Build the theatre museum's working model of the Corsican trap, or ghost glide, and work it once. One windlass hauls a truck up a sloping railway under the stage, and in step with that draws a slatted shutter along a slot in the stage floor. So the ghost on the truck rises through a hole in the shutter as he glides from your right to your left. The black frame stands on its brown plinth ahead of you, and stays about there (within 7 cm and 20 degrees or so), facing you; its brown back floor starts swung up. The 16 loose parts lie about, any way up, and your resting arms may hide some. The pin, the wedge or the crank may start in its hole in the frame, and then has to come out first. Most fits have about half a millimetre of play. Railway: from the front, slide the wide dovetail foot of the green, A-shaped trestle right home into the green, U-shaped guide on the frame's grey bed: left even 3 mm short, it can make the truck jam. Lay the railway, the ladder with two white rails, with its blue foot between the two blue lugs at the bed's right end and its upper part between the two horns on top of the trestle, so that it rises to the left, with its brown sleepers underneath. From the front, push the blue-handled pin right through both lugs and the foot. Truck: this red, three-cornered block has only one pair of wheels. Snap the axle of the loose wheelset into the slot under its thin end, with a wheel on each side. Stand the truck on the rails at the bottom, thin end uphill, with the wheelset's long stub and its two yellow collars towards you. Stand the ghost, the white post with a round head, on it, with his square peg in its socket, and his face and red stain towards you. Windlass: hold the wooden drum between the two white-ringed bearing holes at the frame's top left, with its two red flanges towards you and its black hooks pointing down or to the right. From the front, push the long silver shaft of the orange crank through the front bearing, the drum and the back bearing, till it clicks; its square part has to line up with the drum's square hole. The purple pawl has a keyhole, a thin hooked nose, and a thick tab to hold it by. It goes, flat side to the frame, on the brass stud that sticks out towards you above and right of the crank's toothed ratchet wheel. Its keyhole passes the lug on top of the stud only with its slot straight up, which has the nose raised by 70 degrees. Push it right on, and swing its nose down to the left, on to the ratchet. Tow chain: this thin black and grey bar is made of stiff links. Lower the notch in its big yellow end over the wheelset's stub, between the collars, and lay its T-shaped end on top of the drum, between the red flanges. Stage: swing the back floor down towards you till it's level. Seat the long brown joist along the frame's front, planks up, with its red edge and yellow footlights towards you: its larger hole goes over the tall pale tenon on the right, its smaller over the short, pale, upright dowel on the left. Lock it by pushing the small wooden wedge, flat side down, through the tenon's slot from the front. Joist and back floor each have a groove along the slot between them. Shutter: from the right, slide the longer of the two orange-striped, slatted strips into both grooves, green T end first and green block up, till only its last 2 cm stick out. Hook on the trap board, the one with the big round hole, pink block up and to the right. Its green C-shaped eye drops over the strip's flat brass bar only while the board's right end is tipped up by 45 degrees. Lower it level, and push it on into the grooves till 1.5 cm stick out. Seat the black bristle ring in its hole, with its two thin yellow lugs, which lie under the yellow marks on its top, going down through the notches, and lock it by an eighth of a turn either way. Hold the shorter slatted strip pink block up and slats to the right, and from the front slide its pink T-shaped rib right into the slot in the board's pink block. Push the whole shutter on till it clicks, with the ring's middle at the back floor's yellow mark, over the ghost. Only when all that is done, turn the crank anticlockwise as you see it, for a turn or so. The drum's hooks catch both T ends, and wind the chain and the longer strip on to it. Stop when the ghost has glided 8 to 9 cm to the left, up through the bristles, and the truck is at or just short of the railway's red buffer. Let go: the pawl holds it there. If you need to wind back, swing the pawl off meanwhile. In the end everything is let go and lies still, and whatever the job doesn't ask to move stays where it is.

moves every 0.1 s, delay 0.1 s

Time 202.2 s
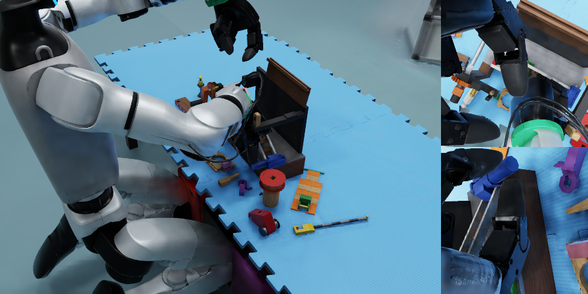C538 R522643422551563441487573567014e498596384 L515597449490556417421445472030e460572461

R490493507503501502500 L506521528498491489500
R487490507505502503500 L506520528499491489500
R486488505505503503500 L506518528500490488500
R488490503504503503500 L504512520500493491500
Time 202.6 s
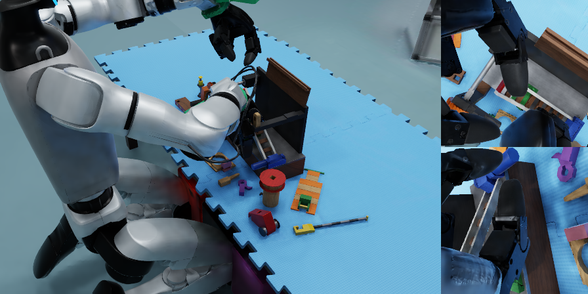C538 R518639424549565442487571569014e498596384 L516607461507556417421453462030e457579467

R491486502504503503500 L502511521501491491500
R493482501504504502500 L501514524501490491500
R494480501504505502500 L501515526501489491500
R496474503505506501500 L500514527502488490500
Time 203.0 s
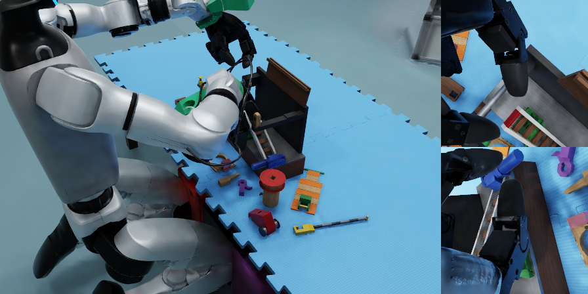C538 R516635424546568442488569572014e499595382 L516613469520556420423459452030e453584470

R499469504506507501500 L499515528503487490500
R501475504505505500500 L499509520503490492500
R502475506505505500500 L499509520503489492500
R503472507506506499500 L497512524504487492500
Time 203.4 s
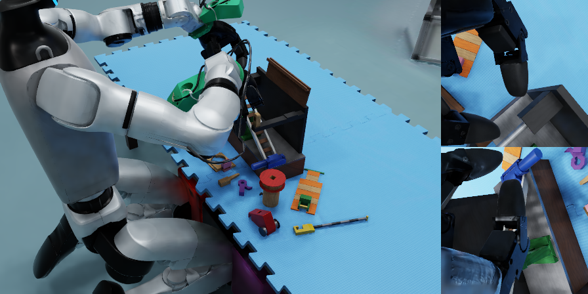C538 R515627425542571443493565575014e500592381 L515619478536558426428467439030e449590472

R503475506506506499500 L497511522503488493500
R506476504506507500500 L496510522505487493500
R509475503506507499500 L493512525505485492500
R508478503505507499500 L493510521504488493500
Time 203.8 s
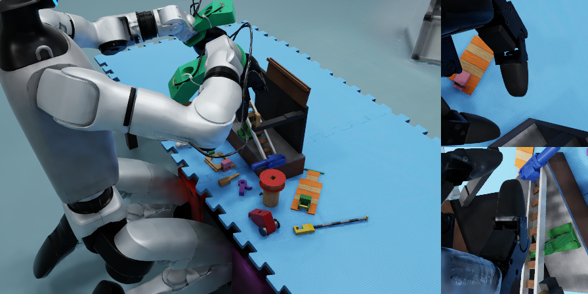C538 R517617427539573444500561580014e501589382 L512627488552559438439475425030e444596473

R511483500505507499500 L492508523505487493500
R514486498505508500500 L489510525506485494500
R513488498505507500500 L489509521505487495500
R515492496505508500500 L487507522505486496500
